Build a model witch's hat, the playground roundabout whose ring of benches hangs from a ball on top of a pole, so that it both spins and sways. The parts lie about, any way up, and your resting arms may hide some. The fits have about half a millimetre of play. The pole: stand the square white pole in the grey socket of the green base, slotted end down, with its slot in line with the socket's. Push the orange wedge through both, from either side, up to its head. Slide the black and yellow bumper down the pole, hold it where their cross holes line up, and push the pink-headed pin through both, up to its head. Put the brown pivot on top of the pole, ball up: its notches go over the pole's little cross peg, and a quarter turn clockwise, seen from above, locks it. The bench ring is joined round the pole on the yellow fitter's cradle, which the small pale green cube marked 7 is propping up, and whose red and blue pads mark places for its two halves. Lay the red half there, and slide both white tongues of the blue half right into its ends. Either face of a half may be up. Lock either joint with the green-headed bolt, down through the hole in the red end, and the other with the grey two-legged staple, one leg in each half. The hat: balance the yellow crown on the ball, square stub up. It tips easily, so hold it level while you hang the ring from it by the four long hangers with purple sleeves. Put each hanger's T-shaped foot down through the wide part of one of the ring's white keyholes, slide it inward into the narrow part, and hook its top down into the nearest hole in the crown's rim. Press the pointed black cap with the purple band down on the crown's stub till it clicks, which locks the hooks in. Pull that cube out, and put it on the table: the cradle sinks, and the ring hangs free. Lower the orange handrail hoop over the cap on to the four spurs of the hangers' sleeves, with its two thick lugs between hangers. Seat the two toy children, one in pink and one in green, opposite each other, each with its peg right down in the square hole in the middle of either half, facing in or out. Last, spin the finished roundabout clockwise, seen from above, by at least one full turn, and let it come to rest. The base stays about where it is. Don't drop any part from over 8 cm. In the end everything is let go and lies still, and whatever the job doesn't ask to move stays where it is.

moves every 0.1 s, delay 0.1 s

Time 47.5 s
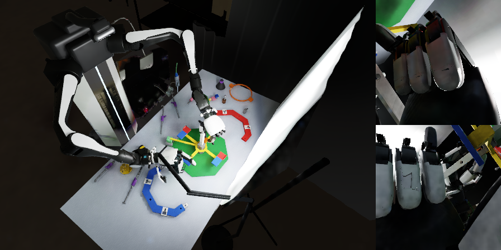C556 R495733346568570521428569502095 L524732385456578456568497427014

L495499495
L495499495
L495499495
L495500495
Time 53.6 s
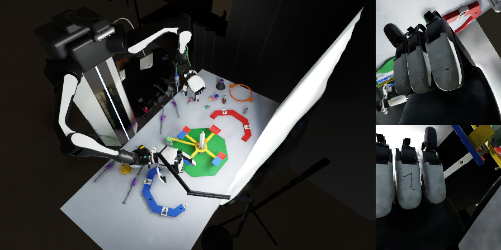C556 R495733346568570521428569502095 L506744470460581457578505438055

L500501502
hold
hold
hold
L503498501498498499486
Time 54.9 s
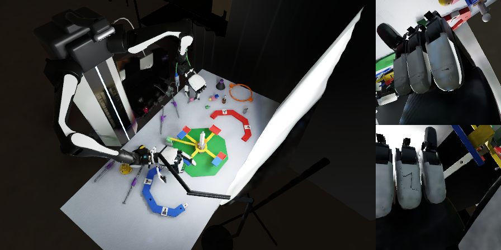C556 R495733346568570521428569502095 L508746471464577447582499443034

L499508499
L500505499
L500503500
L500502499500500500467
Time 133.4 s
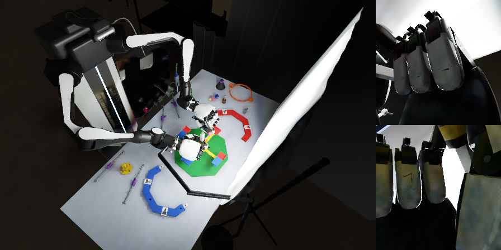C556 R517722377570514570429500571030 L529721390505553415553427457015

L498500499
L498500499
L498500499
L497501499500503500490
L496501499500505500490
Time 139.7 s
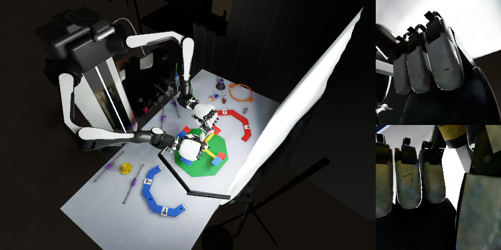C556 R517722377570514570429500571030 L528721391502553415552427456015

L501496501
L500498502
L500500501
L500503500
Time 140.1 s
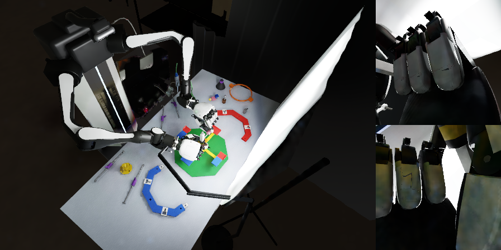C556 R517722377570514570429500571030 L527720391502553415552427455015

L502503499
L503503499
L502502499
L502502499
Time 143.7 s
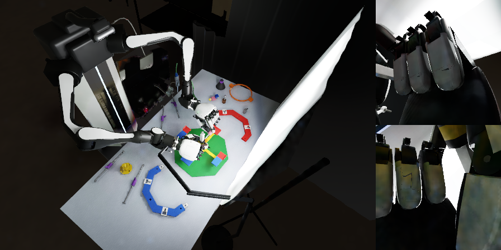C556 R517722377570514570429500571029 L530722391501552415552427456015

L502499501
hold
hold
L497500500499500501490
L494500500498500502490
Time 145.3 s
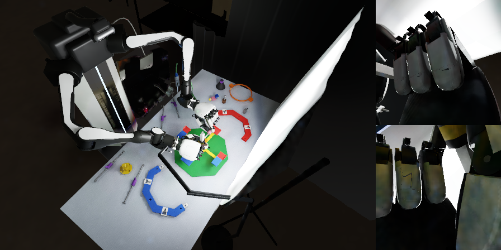C556 R517722377570514570429500571029 L529722392501551414554428458015

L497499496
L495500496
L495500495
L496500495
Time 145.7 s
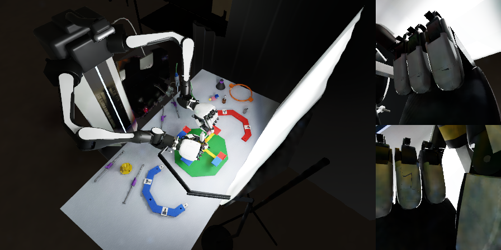C556 R517722377570514570429500571029 L528722391501551414554428458015

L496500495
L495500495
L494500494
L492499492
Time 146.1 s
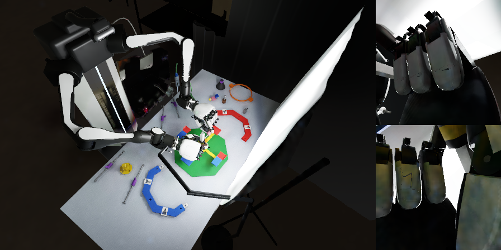C556 R517722377570514570429500571029 L528722391503552414555427458015

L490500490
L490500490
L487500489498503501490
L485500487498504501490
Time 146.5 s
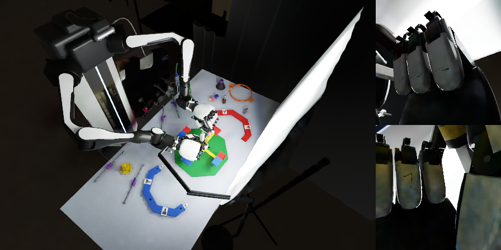C556 R517722377570514570429500571029 L528721390505552415555427459015

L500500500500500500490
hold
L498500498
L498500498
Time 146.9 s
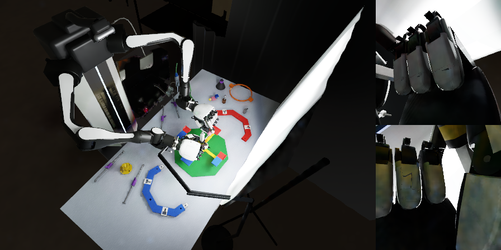C556 R517722377570514570429500571029 L528721390506552415555427459015

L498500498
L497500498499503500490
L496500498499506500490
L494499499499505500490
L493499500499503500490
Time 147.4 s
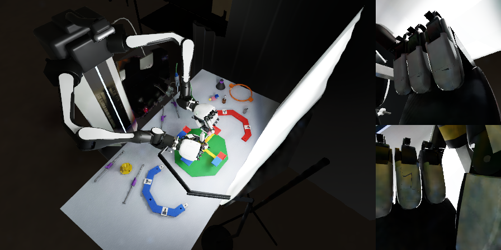C556 R517722377570514570429500571029 L528721390503551414554427458015

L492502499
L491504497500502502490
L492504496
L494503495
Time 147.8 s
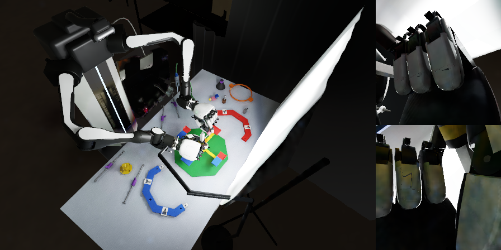C556 R517722377570514570429500571029 L528721391503550414553426459015

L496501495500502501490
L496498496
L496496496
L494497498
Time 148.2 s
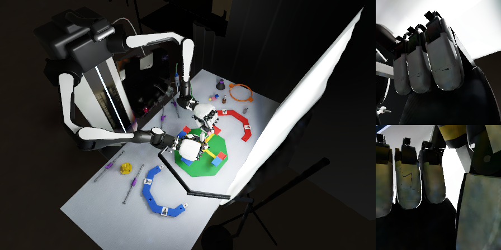C556 R517722377570514570429500571029 L528721391502551414554427458015

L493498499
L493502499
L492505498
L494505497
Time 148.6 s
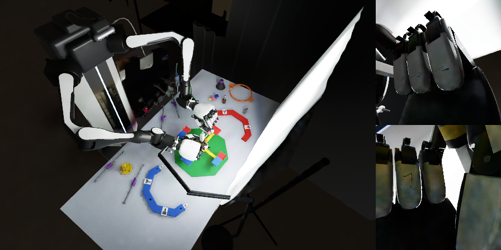C556 R517722377570514570429500571029 L528721391503551414554427458015

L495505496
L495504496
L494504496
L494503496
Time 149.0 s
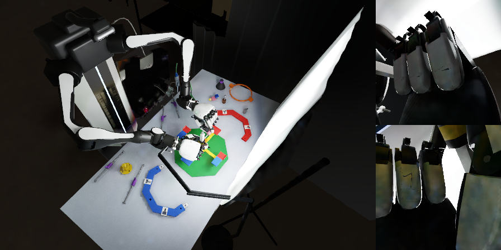C556 R517722377570514570429500571029 L528721391503550414554426459015

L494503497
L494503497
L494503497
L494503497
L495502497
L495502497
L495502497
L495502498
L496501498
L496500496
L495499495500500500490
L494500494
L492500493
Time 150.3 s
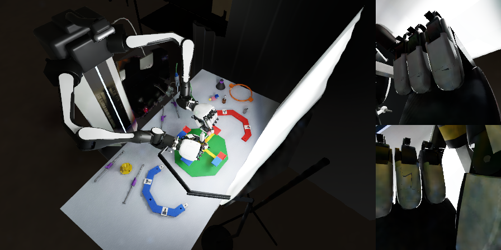C556 R517722377570514570429500571029 L528722391504551414553426459015

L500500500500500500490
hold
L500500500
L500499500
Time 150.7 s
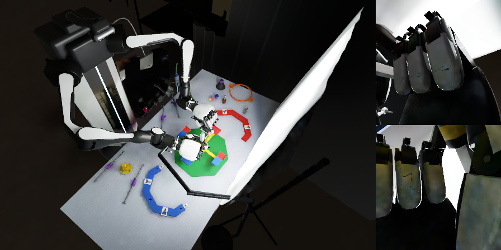C556 R517722377570514570429500571029 L528722391505551414553426459015

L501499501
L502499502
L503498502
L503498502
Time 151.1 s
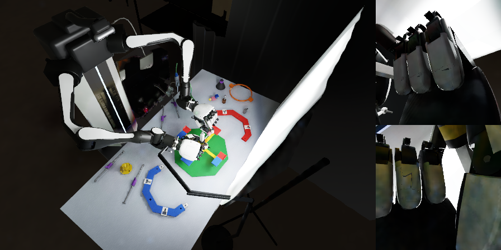C556 R517722377570514570429500571029 L528722391504551414553426459015

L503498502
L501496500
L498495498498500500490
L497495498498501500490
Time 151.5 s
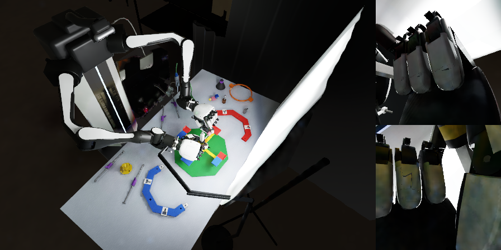C556 R517722377570514570429500571029 L528722391503551414553426458015

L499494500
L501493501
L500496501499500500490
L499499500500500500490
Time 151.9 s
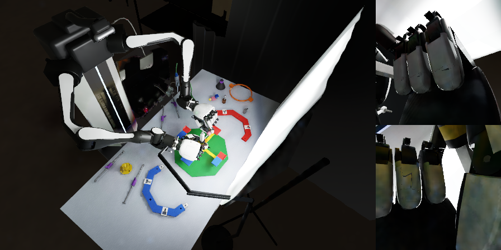C556 R517722377570514570429500571029 L528722391503551414554427458015

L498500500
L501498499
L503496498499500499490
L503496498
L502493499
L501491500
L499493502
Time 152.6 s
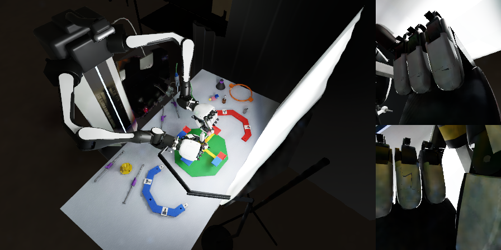C556 R517722377570514570429500571029 L528722391503552415553427457015

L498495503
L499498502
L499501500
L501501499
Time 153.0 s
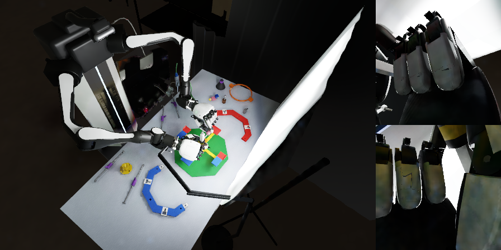C556 R517722377570514570429500571029 L527722391503551414553426458015

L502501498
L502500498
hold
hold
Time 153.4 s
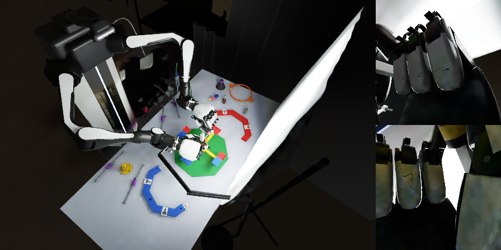C556 R517722377570514570429500571029 L528722391503551414553426458015

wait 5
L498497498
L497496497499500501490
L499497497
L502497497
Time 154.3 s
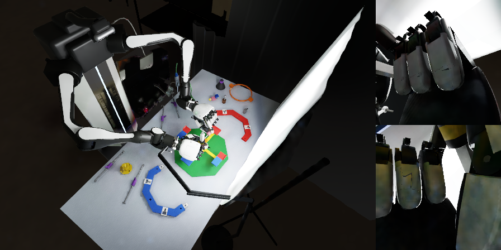C556 R517722377570514570429500571029 L528722391503551414553427458015

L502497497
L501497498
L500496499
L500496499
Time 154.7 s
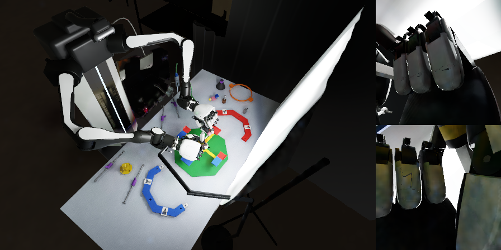C556 R517722377570514570429500571029 L528722391502551414554427458015

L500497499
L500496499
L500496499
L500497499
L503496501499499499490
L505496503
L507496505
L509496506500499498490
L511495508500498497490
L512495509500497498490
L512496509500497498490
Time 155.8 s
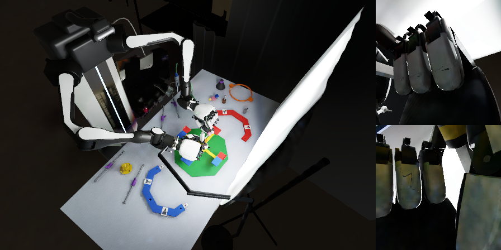C556 R517722377570514570429500571029 L528722391501551414553427457015

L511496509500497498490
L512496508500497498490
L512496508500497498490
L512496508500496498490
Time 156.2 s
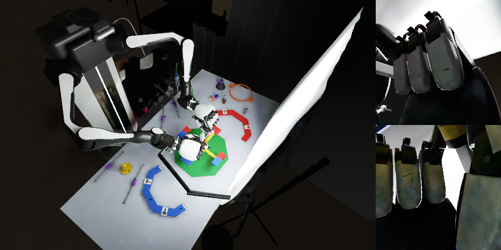C556 R517722377570514570429500571029 L528722391500551414553427457015

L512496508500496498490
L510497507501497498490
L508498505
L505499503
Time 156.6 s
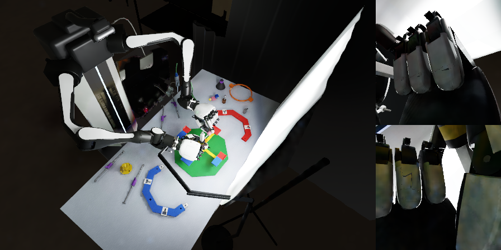C556 R517722377570514570429500571029 L528722391501551414553427458015

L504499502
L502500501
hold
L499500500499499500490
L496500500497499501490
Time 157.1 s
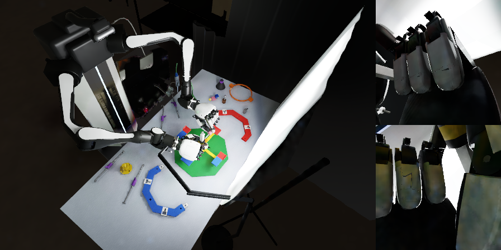C556 R517722377570514570429500571029 L529721392503551414553426458015

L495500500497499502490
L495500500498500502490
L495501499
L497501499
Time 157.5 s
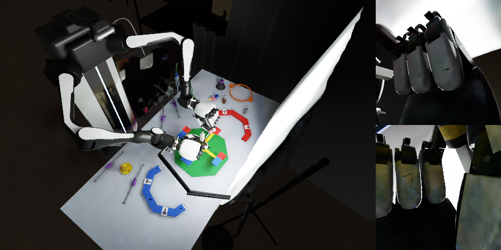C556 R517722377570514570429500571029 L530720392504548412555426462015

L498501499
L498501500
L498501499
L498501499
L499501500
hold
R500503500
R500506500
R500506500
R500508500
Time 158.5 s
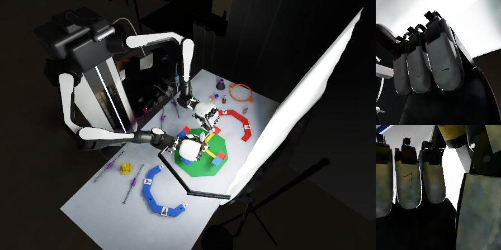C556 R517723377570513570429500571029 L529720392504548412555426462015

R500508500
R500507500
R500506500
R500505499
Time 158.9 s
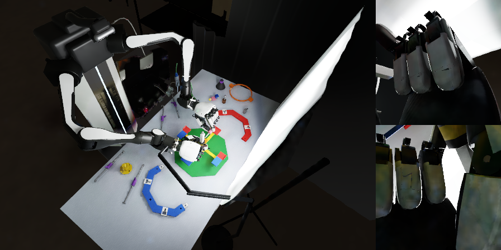C556 R517725377570513570429500571029 L529721392503548412555426462015

R500506500
R500507500
R500505500
R500500500
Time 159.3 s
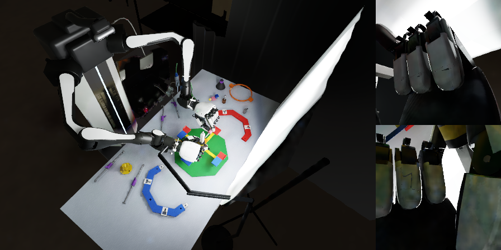C556 R517726377570513570429500571029 L529721392503548412555426462015

hold
hold
hold
hold
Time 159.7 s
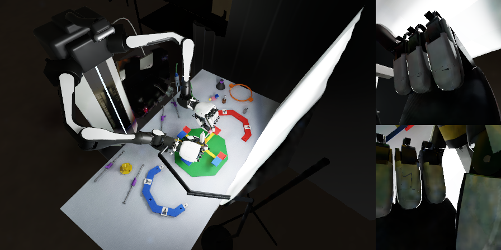C556 R517726377570513570429500571029 L529721392503548412555426462015

R500501500500500499523 L509493507501498500490
R500501500500500499523 L518485513502496501490
R500502500500500500519 L525479519502495501490
R500501500500500500511 L531474524502494500490
R500500500500500500508 L525479520502495499490
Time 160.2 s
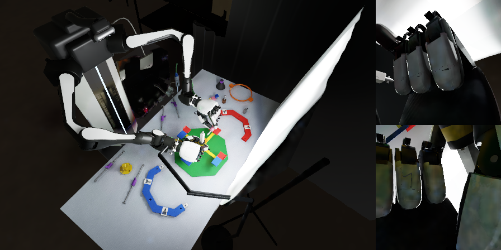C556 R517727377570513570430500571039 L534718396505551414559429461015

R499483499500499500506 L525478520502495500490
R499467499499499500505 L529476524503494502490
R496462495495498502512 L530474526504494502490
R493465490490498504511 L532472527503493500490
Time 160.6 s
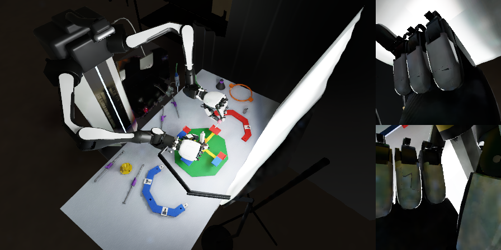C556 R517722378569517571428500570043 L542711404508555417563432462015

R493475490492499503510 L525477521502495499490
R491474492491498504512 L513487511
R486473492487495507511 L505494505
R488465496486494506513
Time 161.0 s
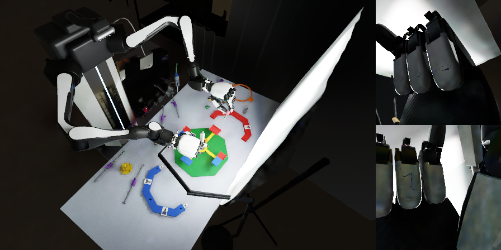C556 R513715374563535569425504567051 L551704411514556419564432464015

R492460497486495505511
R500460502486497505514
R508461507485498505511
R511465508484499505513
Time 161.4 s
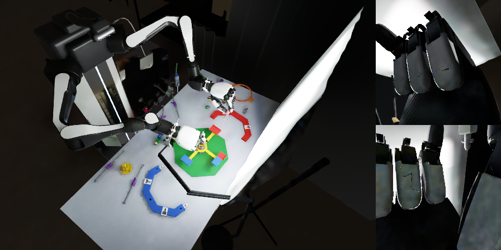C556 R509704372553558562421509560060 L551704411514556419564432464015

R511469511485499506511
R507474509485499506511
R503477504484499506509
R497480505484497506509
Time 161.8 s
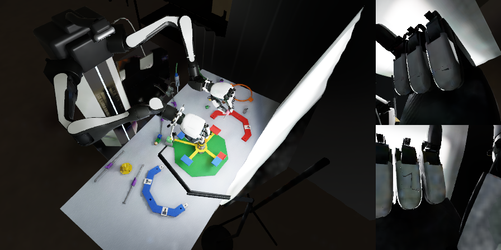C556 R511695373545576546418514555068 L551704411514556419564432464015

R495481507484496506508
R493483507484494507509
R493484509485493507507
R495485510485493506508
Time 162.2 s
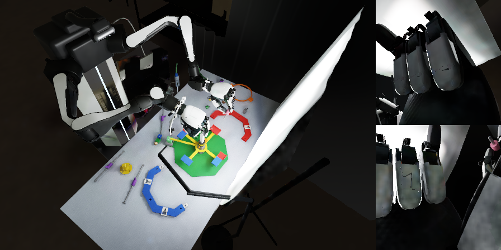C556 R508689373533590528413517547073 L551704411514556419564432464015

R496485509484494506507
R497488509484494506508
R499490509484494506506
R500495508484494507507
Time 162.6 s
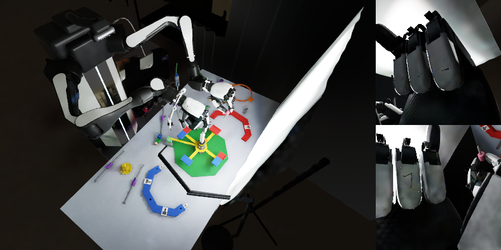C556 R506684375522597509408518535078 L551704411514556419564432464015

R501499508484494507506
R503502507483495506508
R503505506482496506507
R504509505482496506508
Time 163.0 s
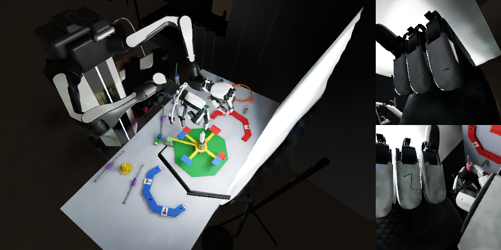C556 R506683376513598486404516524082 L551704411514556419564432464015

R505512504482496506507
R505515502482497505508
R504517501482497505507
R503520501482497505506
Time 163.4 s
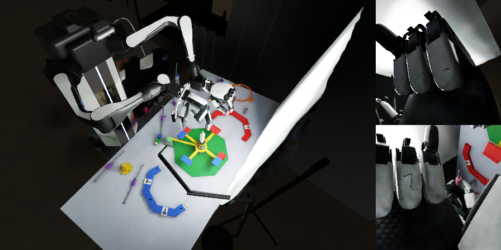C556 R508685375508592461402515515086 L551704411514556419564432464015

R503521500483498505505
R501516501490499504500
R500515501491499503500
R501512500490499503500
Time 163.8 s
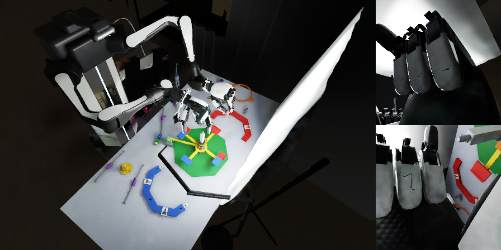C556 R509692375504583444401512510088 L551704411514556419564432464015

R501511500490499503500
R500511501493499502500
R499511501493498502500
R499509500492498502500
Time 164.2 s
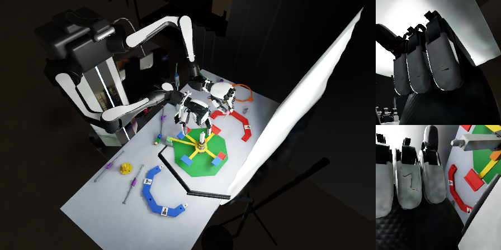C556 R510694375503575434401510507088 L551704411514556419564432464015

R499511500491499502500
R499510500494499502500
R499507501
R500503500
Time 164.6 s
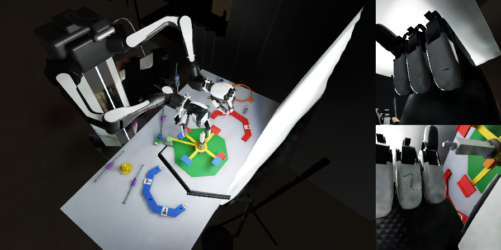C556 R509697374503569427400508504088 L551704411514556419564432464015

hold
hold
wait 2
R507492512501495501492
R513486524503489502492
